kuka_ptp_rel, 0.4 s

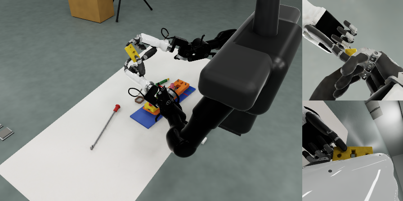R joints 45 -7 33 73 -120 -27 -8, 500 56 302, 30 90 -33, 57 10 81, 74, tips -35 95 226, -26 185 201, -40 120 158, -60 125 150, -80 130 142. L joints -19 5 -46 -88 24 26 -21, 488 65 293, 53 -42 74, 85 26 -46, 19, tips 36 127 221, 32 163 207, 41 123 159, 61 128 151, 82 134 144. Camera -118 796 841, 43 -62 -65, -82 -57 0

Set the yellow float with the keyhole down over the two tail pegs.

R: PTP_REL {A1 0.00, A2 0.00, A3 0.00, A4 0.00, A5 0.00, A6 0.00, A7 0.07}
R: GRIP(28.7)
L: GRIP(37.3)
L: SET_thumb({thumb_x -0.1, thumb_y -4.4, thumb_z 1.4})
L: SET_index({index_x -0.7, index_y 5.1, index_z 0.3})
